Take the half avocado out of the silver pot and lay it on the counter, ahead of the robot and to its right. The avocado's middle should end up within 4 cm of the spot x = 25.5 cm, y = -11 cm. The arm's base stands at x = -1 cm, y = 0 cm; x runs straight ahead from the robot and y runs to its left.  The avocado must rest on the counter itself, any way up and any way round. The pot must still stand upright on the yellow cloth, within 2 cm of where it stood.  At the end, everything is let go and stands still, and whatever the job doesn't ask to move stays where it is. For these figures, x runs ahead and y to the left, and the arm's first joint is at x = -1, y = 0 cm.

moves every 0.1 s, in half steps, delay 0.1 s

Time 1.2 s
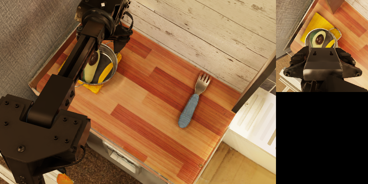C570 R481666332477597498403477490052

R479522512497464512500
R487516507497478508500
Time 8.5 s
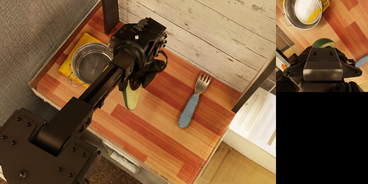C570 R498669312482598490406480473035

R547508447501502492500
R545508450501502494500
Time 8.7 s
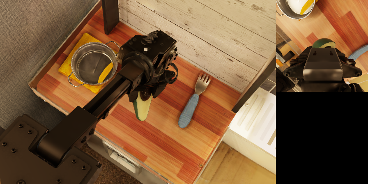C570 R503669307485598490405483473035

R549512447501500494500
R547512447501500494500
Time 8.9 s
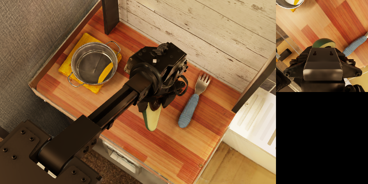C570 R507670302488599490405485473035

R545518448501502492500
R547522447501502492500
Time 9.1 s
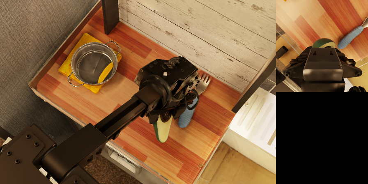C570 R512671297490599491405488473035

R543522450499502494500
R534530459
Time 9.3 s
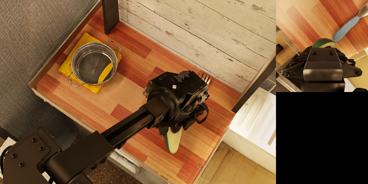C570 R517672292493599491404491473035

R523538468500500498500
R518536474
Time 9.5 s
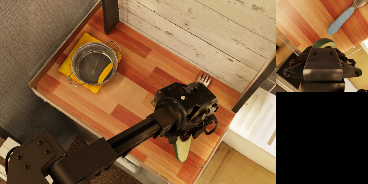C570 R521674289496600492404495473035

R512534477
R507526485
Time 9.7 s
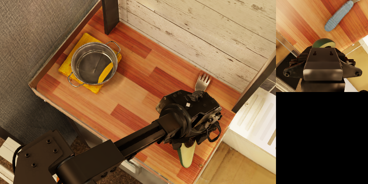C570 R523677287497600493404495474035

R503524490
R499526494
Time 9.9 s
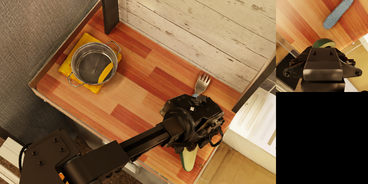C570 R524678286497600492404495474035

R497526494
R497526494
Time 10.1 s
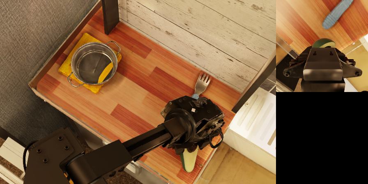C570 R524680286497600492404495474035

R499524494
R497526494
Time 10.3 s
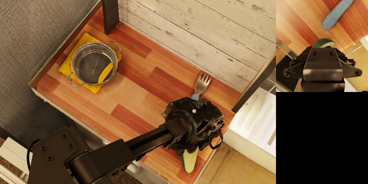C570 R524681285497600492404495474035

R498522496
R496516496
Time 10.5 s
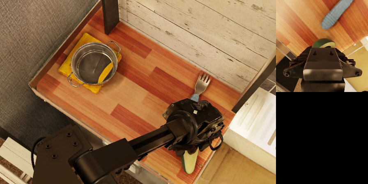C570 R524683285497600492404495474035

R496510496
R496508496
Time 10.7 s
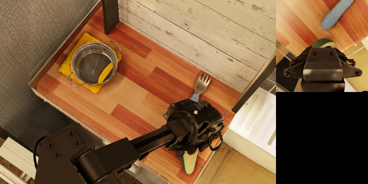C570 R524683285497600492404495474035

R498508496
R498506498
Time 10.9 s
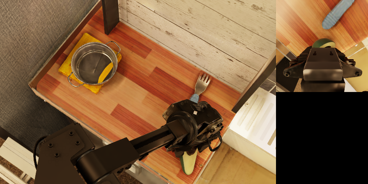C570 R524684285497600492404495474035

R498506498
hold
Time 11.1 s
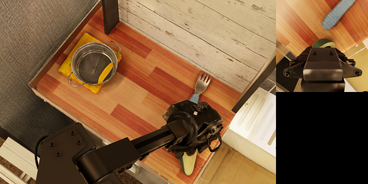C570 R524684285496600492404494473035

hold
hold
R500500500500500498518
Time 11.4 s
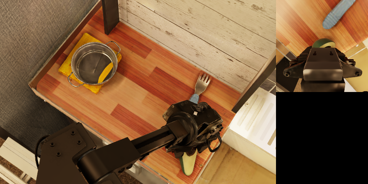C570 R524684285496600492404494473035

R500500500500500498518
R498500500500500500511
